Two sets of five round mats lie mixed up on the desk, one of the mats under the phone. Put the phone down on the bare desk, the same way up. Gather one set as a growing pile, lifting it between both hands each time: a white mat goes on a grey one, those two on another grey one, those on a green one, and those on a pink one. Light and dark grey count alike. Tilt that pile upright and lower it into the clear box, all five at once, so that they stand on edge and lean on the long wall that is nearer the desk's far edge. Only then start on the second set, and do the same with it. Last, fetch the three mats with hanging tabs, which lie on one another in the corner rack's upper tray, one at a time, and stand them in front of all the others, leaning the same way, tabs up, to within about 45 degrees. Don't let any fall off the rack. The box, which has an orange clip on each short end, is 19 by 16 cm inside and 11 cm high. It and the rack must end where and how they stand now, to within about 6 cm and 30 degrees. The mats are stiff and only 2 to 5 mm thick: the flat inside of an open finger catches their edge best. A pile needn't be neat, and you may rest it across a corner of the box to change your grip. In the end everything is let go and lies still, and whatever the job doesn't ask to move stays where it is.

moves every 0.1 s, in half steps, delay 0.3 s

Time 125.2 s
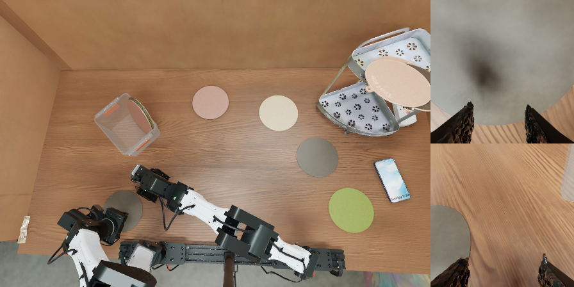C573 R410719272423559524541517590051 L397726238508598520537479590039

R466518470 L452492500510502505500
R473520473 L460496502508502504500
R473524473498498498500 L462500502508500502500
R472528471 L460502500508498502500
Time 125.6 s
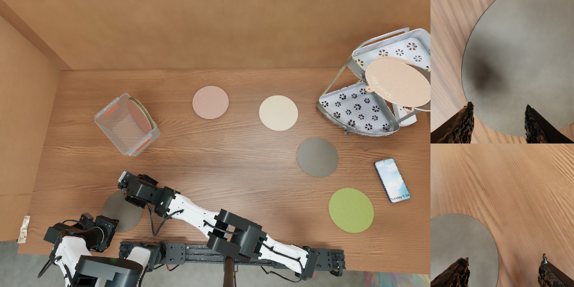C573 R403719269422559521537517591051 L391727233507598520537479591039

R474528469498496498500 L462500502508498502500
R478528471 L466498506508500502500
R487528475 L474498509508500502500
R495530476496500496500 L483500511508500500500
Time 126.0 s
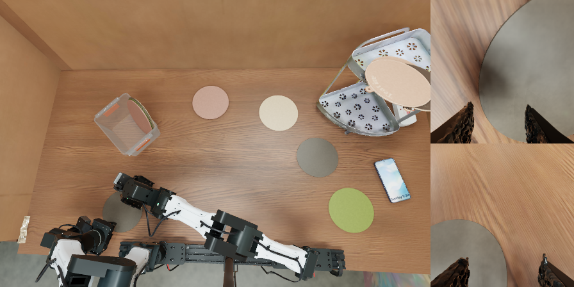C573 R400720267422559520536516592051 L389728231507598520535478591039

R499534476496500494500 L491500511508498498500
R499534476496500494500 L493500510506498498500
R499532476496500494500 L493500510508498498500
R499532476 L493500510508498498500
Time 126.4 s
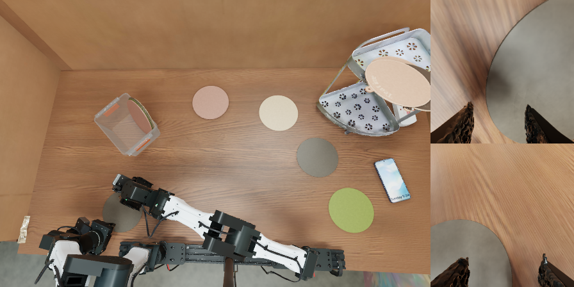C573 R399721267422559520536516592051 L388728231507598520536478591039

R499530476 L493500510506498498500
R497528476 L493500510506498498500
R497528476 L493500510506498498500
R499526480 L491500511506498498500
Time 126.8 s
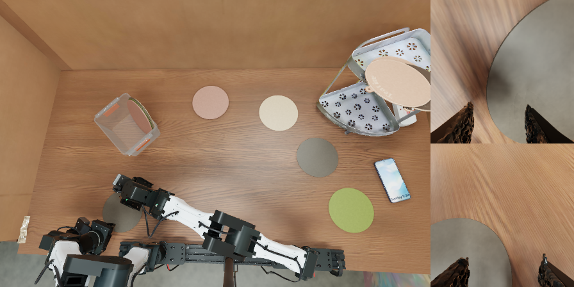C573 R399722267422559520536517592051 L388728231507598520536478591039

R501516490 L490498509
R502506500 L488496507
R504504504 L488494505
R502504502 L492496500
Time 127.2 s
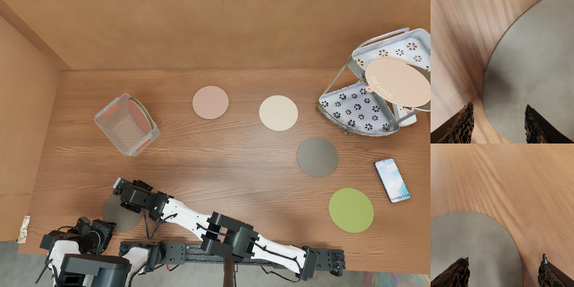C573 R399725263423561518536517592051 L389729232510597522535476590039

R502504502
R502504502
R502504502
R502504502
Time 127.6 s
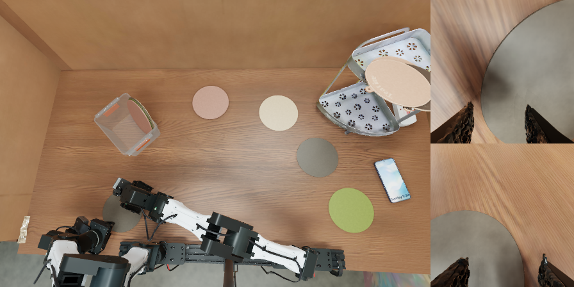C573 R399725264423561519536517592051 L387729232508597523535475590039

R502504502
R502504500
R502502502
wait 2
R502518498 L502508498
R502528496 L502512496
R504536496 L504516496500500496500
R504534496500500496500 L510518493
R500518496 L510514495
R496508498 L510508497
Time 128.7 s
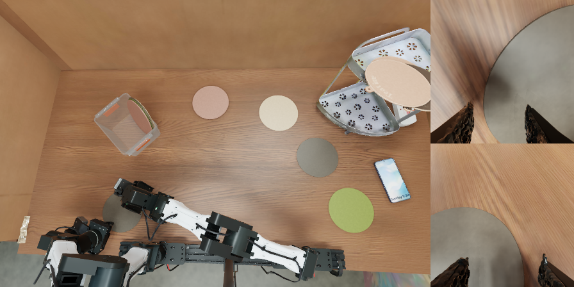C573 R399729263424562519536517592051 L386730232508597523534475591039

R494506498 L512506499
R496508498 L512506499
R496514496 L512506499
R498520496 L512506499
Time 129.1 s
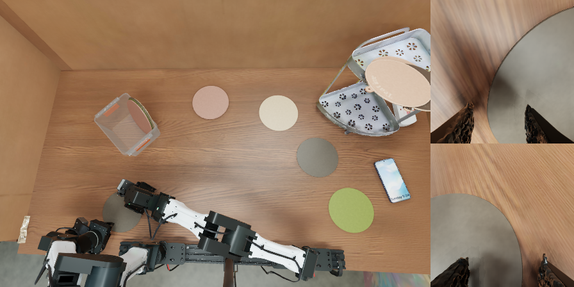C573 R400732263424563519537517591051 L386730232509597523533475591039

R498522496 L512506499
R500520494 L512506499
R502520494 L512506499
R502520494 L510504499
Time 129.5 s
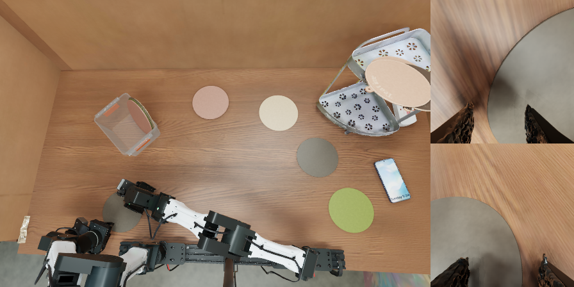C573 R399732264423561519537517591051 L386730232508597523534475591039

R502520494 L506502500
R502520494
R502520494
R504520494
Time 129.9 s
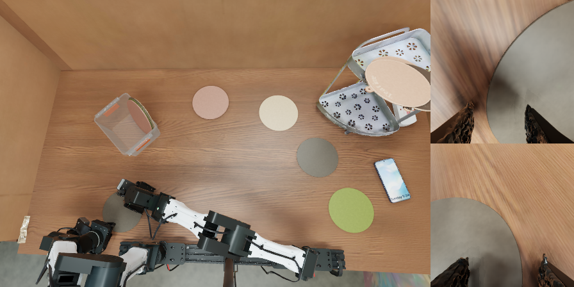C573 R399732264423561519537517591051 L387731231510597523534475591039

R504520494
R504518494
R504518494
R504518494
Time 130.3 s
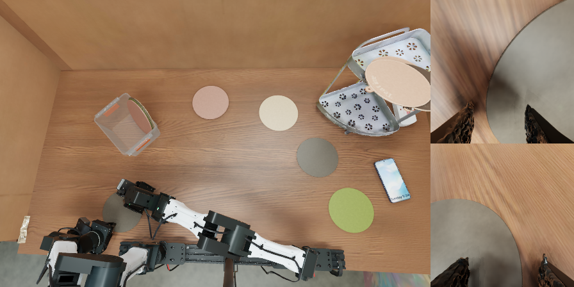C573 R399732264423561520537517591051 L387731231510597523534475590039

R504516494
R504516496
R504516496
R504516496
R504516496
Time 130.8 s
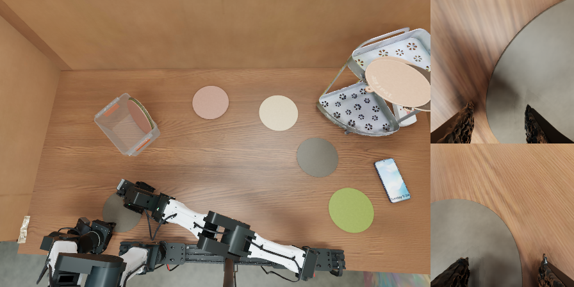C573 R399732264423561520537516591051 L387731231510597523534475590039

R504516496
R504516496
R504516498
R504516498
R502514492 L500506504
R501512486 L503512510
R501514484 L505512510
R499516482 L509510512
R499520480 L509510512498496496500
R499522476494498498500 L511510515498496494500
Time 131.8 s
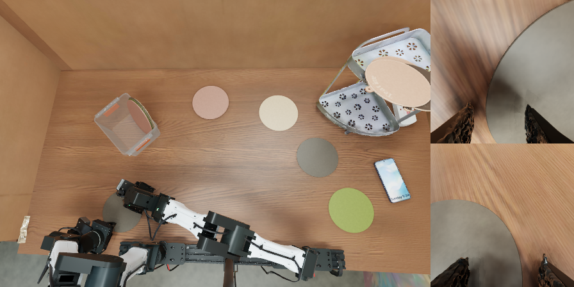C573 R398732264423560521538515591051 L387732232508597524536475590039

R496524466492494498500 L513510517502496494500
R494526456490492499500 L515508519504496492500
R491522442488488499500 L519508521508498492500
R488518429486482499500 L521506525509500489500
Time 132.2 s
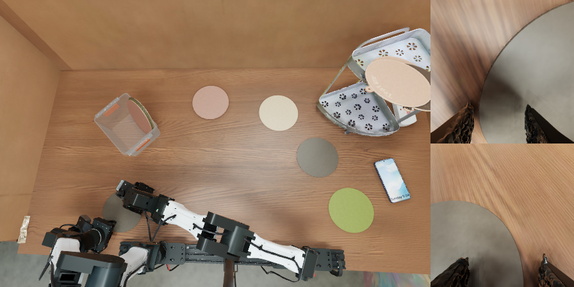C573 R398732264423560523538514591051 L387732234507597523536476590039

R484504415482478499500 L520500529513500489500
R479488405480474501500 L520494535517500489500
R477470399480470503500 L514484537519500489500
R472452391480468507500 L510476544522500491500
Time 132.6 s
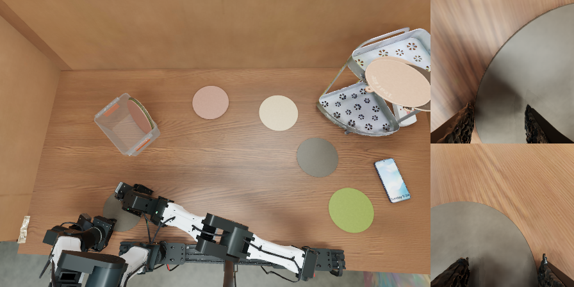C573 R397732262423559522537514592051 L387732235507597524536475590039

R472440393480468509500 L506466544522500493500
R473428395480468509500 L500458546524500497500
R479418403481470511500 L503450552524500497500
R481408409481472515500 L505446556526500497500
